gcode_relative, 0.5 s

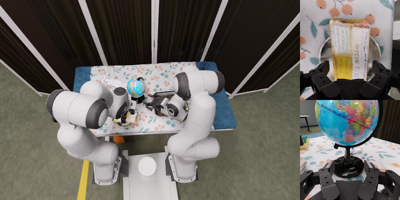R 424 -22 67, 58 78 -23, 80 -60 -1, 59. L 294 139 45, -7 4 -100, -99 8 8, 85. Camera -188 -35 1235, 46 -1 -89, -3 -100 -1

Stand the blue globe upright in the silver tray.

T1 G91 G1 X28.2 Y40.8 Z-12.9 A0.0 B0.0 C0.0 S59.2
T2 G91 G1 X0.2 Y0.3 Z57.5 A-0.1 B0.2 C-0.1 S85.0
